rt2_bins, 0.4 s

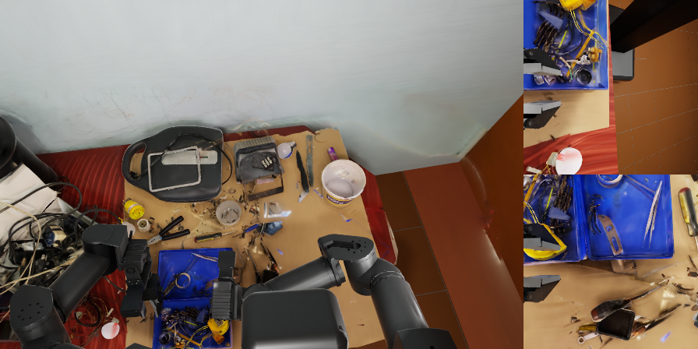R 219 133 105, 9 -1 -100, -6 -100 0, 32. L 209 361 110, -53 -1 -85, -2 100 0, 32. Camera 43 43 1292, 45 -2 -89, -4 -100 0

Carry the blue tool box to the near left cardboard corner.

0 130 128 129 127 127 128 173 128 128 129 129 127 128 174
